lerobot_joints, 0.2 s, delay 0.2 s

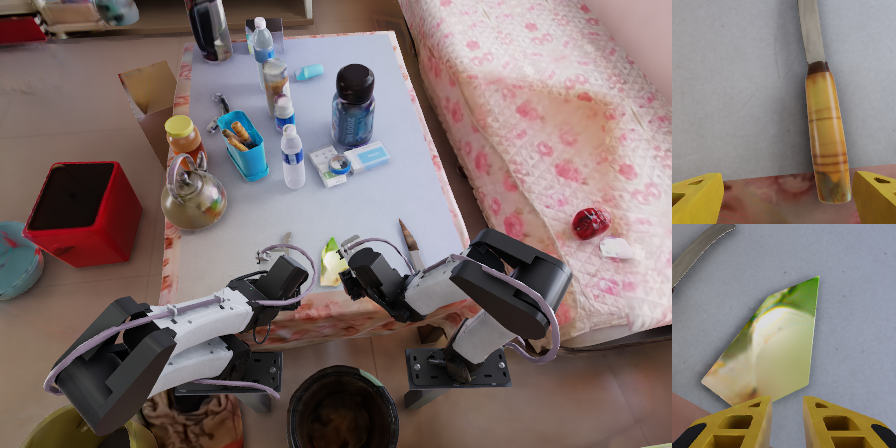R joints 51 89 16 27 15 13, 228 -20 63, 62 37 -69, 52 -85 1, 15. L joints -41 61 11 -14 -21 -37, 186 157 56, 54 2 -84, 1 -100 -2, 65. Camera -166 39 907, 53 -3 -85, -2 -100 2
{"right_j1.pos": 50.8, "right_j2.pos": 89.1, "right_j3.pos": 16.2, "right_j4.pos": 27.4, "right_j5.pos": 15.0, "right_j6.pos": 12.7, "right_grip.pos": 16, "left_j1.pos": -40.9, "left_j2.pos": 61.3, "left_j3.pos": 10.6, "left_j4.pos": -14.3, "left_j5.pos": -21.5, "left_j6.pos": -36.6, "left_grip.pos": 69}

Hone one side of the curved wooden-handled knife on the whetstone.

{"right_j1.pos": 49.1, "right_j2.pos": 86.4, "right_j3.pos": 15.6, "right_j4.pos": 26.6, "right_j5.pos": 12.6, "right_j6.pos": 10.4, "right_grip.pos": 15, "left_j1.pos": -47.3, "left_j2.pos": 67.6, "left_j3.pos": 13.4, "left_j4.pos": -11.9, "left_j5.pos": -28.0, "left_j6.pos": -46.1, "left_grip.pos": 68}
